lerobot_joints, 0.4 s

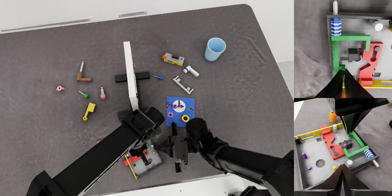R joints 28 95 24 27 -47 -37, 215 -47 27, 8 87 -49, 100 -10 -1, 0. L joints -51 120 90 -70 -4 18, 235 41 36, -6 17 -98, -93 -37 0, 4. Camera 149 -6 747, 35 -4 -94, -14 -99 -1
{"right_j1.pos": 28.1, "right_j2.pos": 95.4, "right_j3.pos": 23.6, "right_j4.pos": 26.7, "right_j5.pos": -46.7, "right_j6.pos": -36.8, "right_grip.pos": 0, "left_j1.pos": -51.1, "left_j2.pos": 119.5, "left_j3.pos": 89.8, "left_j4.pos": -69.9, "left_j5.pos": -3.9, "left_j6.pos": 17.9, "left_grip.pos": 5}

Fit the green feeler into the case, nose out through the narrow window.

{"right_j1.pos": 28.2, "right_j2.pos": 96.0, "right_j3.pos": 23.0, "right_j4.pos": 24.3, "right_j5.pos": -43.4, "right_j6.pos": -37.0, "right_grip.pos": 0, "left_j1.pos": -49.6, "left_j2.pos": 113.5, "left_j3.pos": 79.4, "left_j4.pos": -57.9, "left_j5.pos": -0.9, "left_j6.pos": 20.0, "left_grip.pos": 0}
